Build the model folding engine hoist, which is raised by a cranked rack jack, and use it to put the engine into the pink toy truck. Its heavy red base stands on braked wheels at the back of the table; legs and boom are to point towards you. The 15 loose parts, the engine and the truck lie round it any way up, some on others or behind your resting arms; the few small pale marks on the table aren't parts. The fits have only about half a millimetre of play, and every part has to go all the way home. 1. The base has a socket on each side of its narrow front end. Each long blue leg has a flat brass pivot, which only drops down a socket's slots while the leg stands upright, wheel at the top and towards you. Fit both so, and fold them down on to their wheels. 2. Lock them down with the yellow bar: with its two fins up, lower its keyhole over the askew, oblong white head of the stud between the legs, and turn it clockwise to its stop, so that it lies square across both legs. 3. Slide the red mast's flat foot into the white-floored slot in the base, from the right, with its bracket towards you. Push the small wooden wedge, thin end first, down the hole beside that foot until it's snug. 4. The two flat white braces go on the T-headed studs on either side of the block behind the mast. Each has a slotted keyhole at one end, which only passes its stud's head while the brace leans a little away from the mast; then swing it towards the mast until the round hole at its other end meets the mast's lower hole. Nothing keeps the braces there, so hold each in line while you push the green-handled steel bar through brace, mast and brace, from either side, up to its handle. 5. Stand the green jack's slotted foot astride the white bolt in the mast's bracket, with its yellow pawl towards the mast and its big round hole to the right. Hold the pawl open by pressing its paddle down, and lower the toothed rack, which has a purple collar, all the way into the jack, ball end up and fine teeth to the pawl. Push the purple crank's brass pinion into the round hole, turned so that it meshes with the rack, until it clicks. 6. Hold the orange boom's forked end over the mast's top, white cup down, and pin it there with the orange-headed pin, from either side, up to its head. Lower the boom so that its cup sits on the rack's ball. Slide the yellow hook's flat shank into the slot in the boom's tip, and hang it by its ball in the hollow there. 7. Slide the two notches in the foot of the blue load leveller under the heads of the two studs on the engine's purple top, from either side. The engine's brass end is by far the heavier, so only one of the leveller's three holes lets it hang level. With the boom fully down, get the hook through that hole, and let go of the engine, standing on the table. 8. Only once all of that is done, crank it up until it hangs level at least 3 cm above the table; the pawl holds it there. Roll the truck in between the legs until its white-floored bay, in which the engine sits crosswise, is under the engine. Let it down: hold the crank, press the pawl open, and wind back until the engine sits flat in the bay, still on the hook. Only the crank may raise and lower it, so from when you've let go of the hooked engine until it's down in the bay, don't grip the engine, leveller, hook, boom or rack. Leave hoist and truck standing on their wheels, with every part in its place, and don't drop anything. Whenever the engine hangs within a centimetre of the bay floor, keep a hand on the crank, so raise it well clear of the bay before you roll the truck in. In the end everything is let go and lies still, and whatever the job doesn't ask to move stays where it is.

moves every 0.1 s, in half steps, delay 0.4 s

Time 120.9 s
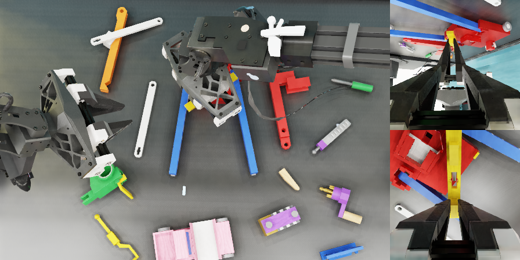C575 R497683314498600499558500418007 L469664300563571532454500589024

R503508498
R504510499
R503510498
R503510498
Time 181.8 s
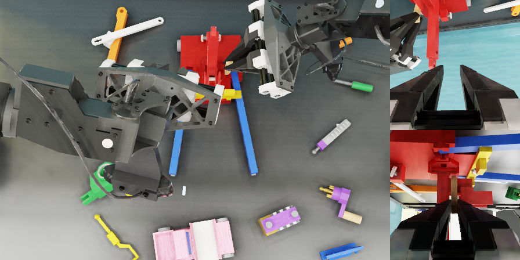C575 R509676326429570496506500400006 L489646310515577562403501522018

R493500497 L514516510470466484500
R492498498 L515516512470466484500
R494500499 L515516512470466484500
L516516513472464483500
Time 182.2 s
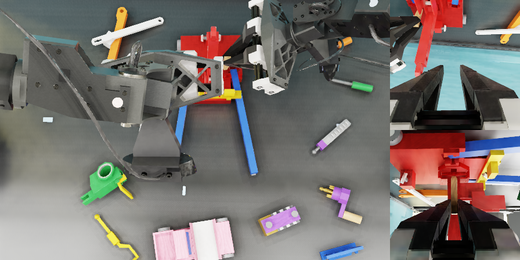C575 R509678328429571499501499400006 L488649313511586550401512501018

L517516511472464483500
L518516510470464484500
L518512510470464484500
L518510512471462485500
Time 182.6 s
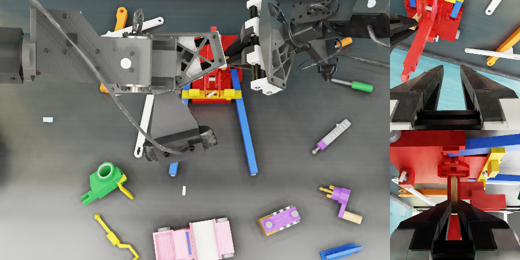C575 R508677328429571499501500400006 L488652316509592537404519478018

L519510514471462485500
L519510511471464485500
L520508513473464484500
L523506514473462484500
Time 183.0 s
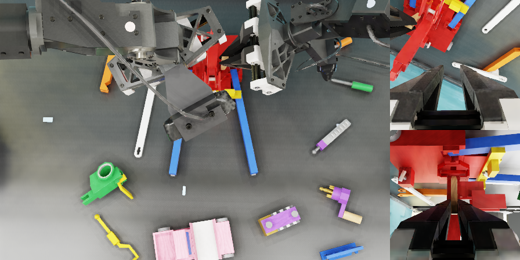C575 R508677328429571499501500400006 L489655318510597524414520454018

L521506515471462485500
L521504515471462485500
L524504515471462485500
L524500518472462487500
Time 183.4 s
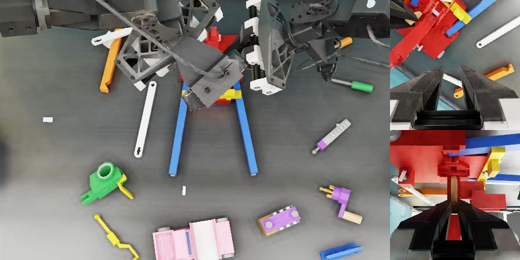C575 R508677328429571499501500400006 L490657320512599511427517433018

L524500518472462487500
L523498521472460487500
L524498522472460487500
L524498522472462487500
